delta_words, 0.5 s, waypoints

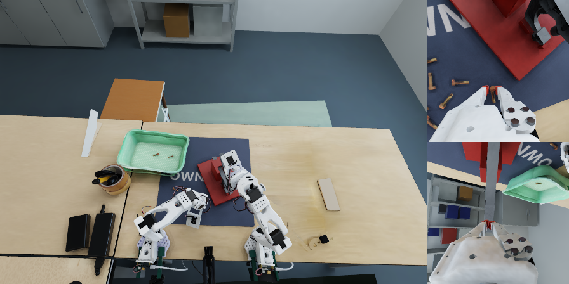R 52 671 304, -43 52 74, -86 2 -51, 0. L -14 831 236, 22 96 17, 94 -16 -30, 10. Camera 871, 2 85 52, 100 -2 0

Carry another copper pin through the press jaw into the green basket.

R right 0 tipaway 0 L right 19 up 20 away 3 ccw 16 tipright 12 close 10
